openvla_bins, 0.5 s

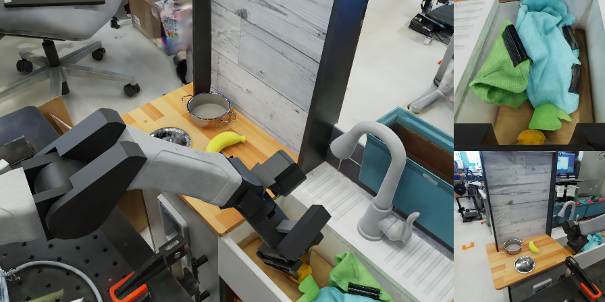R 131 216 763, 63 75 20, -66 65 -37, 27. Camera 626, 0 -71 -71

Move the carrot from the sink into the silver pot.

132 87 103 141 117 107 76
